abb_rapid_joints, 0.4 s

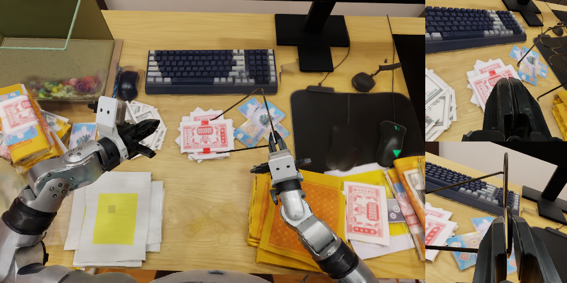R joints -11 -44 25 -32 30 21 -30, 333 -128 133, 98 18 -8, 19 -93 30, 6. L joints -34 77 -9 -18 -112 43 14, 330 130 186, 71 -56 -44, -43 -83 36, 0. Camera 80 0 701, 38 1 -92, 4 -100 0
T_ROB_R: MoveAbsJ [-11.5,-44.0,24.6,-31.6,30.4,20.7,-29.9], vmax, fine, tool0;
T_ROB_R: g_MoveTo 5.9;
T_ROB_L: MoveAbsJ [-34.1,77.4,-8.6,-17.6,-112.1,42.7,13.9], vmax, fine, tool0;
T_ROB_L: g_MoveTo 0.0;

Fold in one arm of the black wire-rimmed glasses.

T_ROB_R: MoveAbsJ [-12.2,-40.8,26.9,-23.6,23.5,9.7,-27.4], vmax, fine, tool0;
T_ROB_R: g_MoveTo 0.0;
T_ROB_L: MoveAbsJ [-40.3,65.7,-11.7,-17.0,-111.0,43.7,24.3], vmax, fine, tool0;
